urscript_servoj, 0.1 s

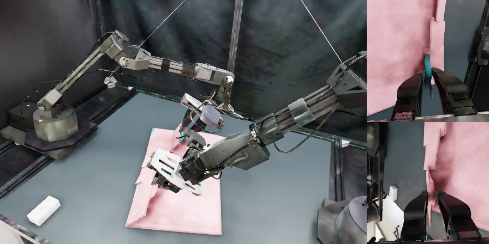R joints 18 17 25 -66 23 151, -87 25 76, 13 67 -73, 29 -73 -62, 11. L joints 24 49 -37 -10 114 89, 146 54 73, -41 43 -80, -29 77 57, 11. Camera -472 -222 588, 74 34 -57, 43 -90 2
servoj([0.3176, 0.2913, 0.4449, -1.1542, 0.4017, 2.6390]) # right
rq_move(201) # right
servoj([0.4138, 0.8482, -0.6449, -0.1818, 1.9892, 1.5528]) # left
rq_move(201) # left

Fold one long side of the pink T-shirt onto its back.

rq_move(255) # right
servoj([0.4139, 0.8350, -0.6373, -0.1819, 1.9845, 1.5552]) # left
rq_move(255) # left
